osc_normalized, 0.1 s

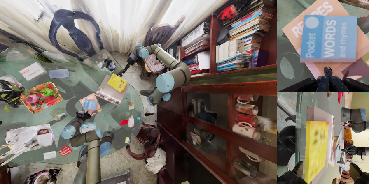R 480 -199 106, -30 88 -38, -19 34 92, 87. L 371 361 65, 11 -13 -98, -77 -64 0, 0. Camera 367 -52 996, -17 -16 -97, -59 -77 23

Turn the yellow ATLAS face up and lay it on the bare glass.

[-0.023, 0.063, -0.054, 0.031, 0.034, 0.009, -0.99, 0.000, 0.000, 0.000, 0.000, 0.000, 0.000, 0.99]
